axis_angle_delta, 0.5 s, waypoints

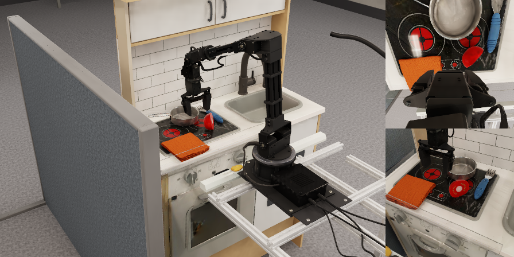R 284 57 93, -10 -3 -99, -2 -100 3, 56. Camera -784 746 755, 73 -46 -50, -53 -84 -1

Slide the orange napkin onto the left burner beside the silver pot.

position: -3.1 4.5 -2.3; rotation: 0.18 0.87 0.46 5.2
